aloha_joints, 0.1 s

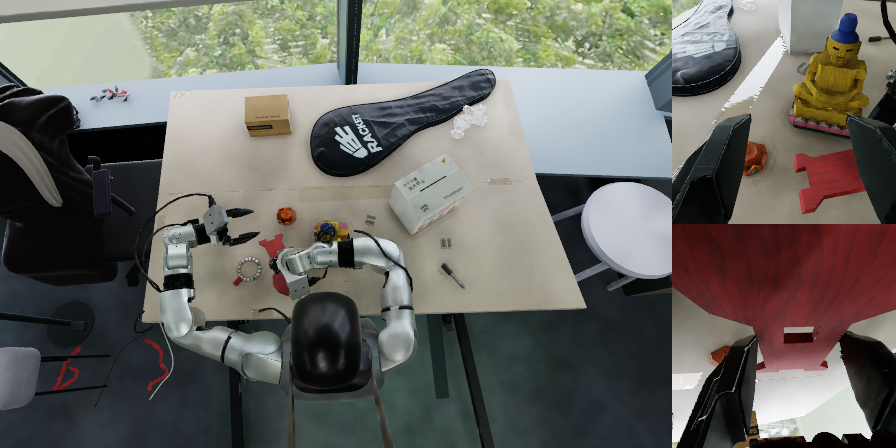R joints -97 -18 74 0 -27 -16 65, 243 116 97, 26 33 -91, -36 91 23, 48. L joints -53 79 -34 26 -64 6 -78, 317 176 192, 28 -92 -28, -96 -29 0, 54. Camera 3 -15 1039, 33 -2 -94, -6 -100 0
[-0.922, 1.383, -0.596, 0.451, -1.123, 0.112, -1.354, 0.66, -1.695, -0.315, 1.287, 0.003, -0.470, -0.285, 1.141, 0.58]

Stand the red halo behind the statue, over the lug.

[-0.922, 1.383, -0.596, 0.451, -1.123, 0.112, -1.354, 0.66, -1.677, -0.363, 1.194, -0.002, -0.286, -0.258, 1.186, 0.06]
